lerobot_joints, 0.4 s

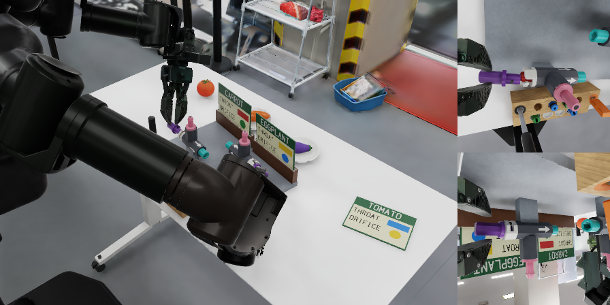R joints 123 -124 -66 -85 14 5 -53, 497 -216 72, 83 55 -8, 10 -2 99, 36. L joints -74 23 -87 -54 18 25 -87, 466 121 83, -43 -31 -85, -90 11 42, 20. Camera -183 -805 890, 53 56 -64, 73 -69 1
{"right_j1.pos": 123.4, "right_j2.pos": -123.7, "right_j3.pos": -66.1, "right_j4.pos": -84.6, "right_j5.pos": 14.2, "right_j6.pos": 5.1, "right_j7.pos": -52.7, "right_grip.pos": 38, "left_j1.pos": -74.2, "left_j2.pos": 23.4, "left_j3.pos": -86.9, "left_j4.pos": -54.4, "left_j5.pos": 17.7, "left_j6.pos": 25.0, "left_j7.pos": -87.2, "left_grip.pos": 21}

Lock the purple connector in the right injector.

{"right_j1.pos": 123.4, "right_j2.pos": -123.8, "right_j3.pos": -66.3, "right_j4.pos": -84.5, "right_j5.pos": 13.9, "right_j6.pos": 5.0, "right_j7.pos": -52.9, "right_grip.pos": 0, "left_j1.pos": -74.2, "left_j2.pos": 23.4, "left_j3.pos": -86.9, "left_j4.pos": -54.4, "left_j5.pos": 17.7, "left_j6.pos": 25.0, "left_j7.pos": -87.2, "left_grip.pos": 0}
